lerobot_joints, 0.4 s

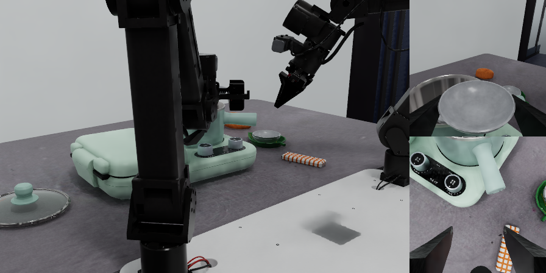R joints 36 58 53 -53 4 4, 216 -166 165, 44 24 -86, 49 -87 1, 59. L joints -50 86 28 57 -5 1, 286 -12 193, 70 -72 -4, -72 -70 2, 77. Camera -440 593 361, 75 -61 -27, -63 -78 0
{"right_j1.pos": 35.6, "right_j2.pos": 58.2, "right_j3.pos": 52.9, "right_j4.pos": -53.3, "right_j5.pos": 3.6, "right_j6.pos": 4.3, "right_grip.pos": 67, "left_j1.pos": -49.6, "left_j2.pos": 86.3, "left_j3.pos": 28.4, "left_j4.pos": 57.3, "left_j5.pos": -4.5, "left_j6.pos": 0.9, "left_grip.pos": 88}

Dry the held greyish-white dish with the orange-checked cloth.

{"right_j1.pos": 29.8, "right_j2.pos": 45.2, "right_j3.pos": 39.2, "right_j4.pos": -48.1, "right_j5.pos": 4.7, "right_j6.pos": 4.7, "right_grip.pos": 67, "left_j1.pos": -49.6, "left_j2.pos": 86.3, "left_j3.pos": 28.4, "left_j4.pos": 57.3, "left_j5.pos": -4.5, "left_j6.pos": 0.9, "left_grip.pos": 74}
